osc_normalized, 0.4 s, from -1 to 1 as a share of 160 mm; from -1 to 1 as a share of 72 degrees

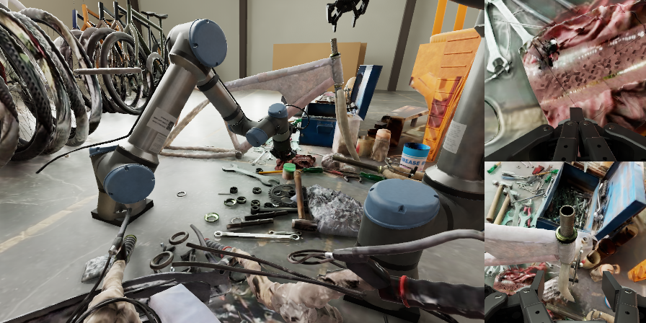R 606 -210 598, 66 5 -75, 33 -92 23, 63. L 581 -29 28, 46 -4 -89, -8 -100 0, 0. Camera -500 -259 477, 85 36 -38, 38 -92 0

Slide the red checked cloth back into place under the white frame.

[0.000, 0.000, 0.000, 0.000, 0.000, 0.000, -0.45, -0.198, 0.118, 0.458, 0.001, -0.004, 0.000, 0.08]
